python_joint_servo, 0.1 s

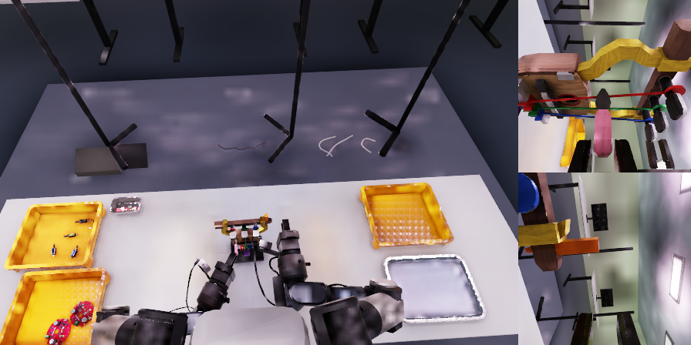R joints -36 -50 65 -139 62 83 -91, 364 -129 337, 100 5 1, -1 -8 100, 17. L joints -30 51 -77 -116 -87 60 -115, 303 59 211, 88 -47 1, 0 1 100, 15. Camera -98 -22 1317, 57 -2 -82, -5 -100 -1
right.servo_j([-0.624, -0.871, 1.138, -2.423, 1.076, 1.456, -1.582])
right.gripper.move(0.017)
left.servo_j([-0.516, 0.898, -1.346, -2.027, -1.515, 1.049, -1.998])
left.gripper.move(0.015)

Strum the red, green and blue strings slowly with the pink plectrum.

left.servo_j([-0.521, 0.883, -1.344, -2.023, -1.503, 1.046, -1.980])
left.gripper.move(0.000)
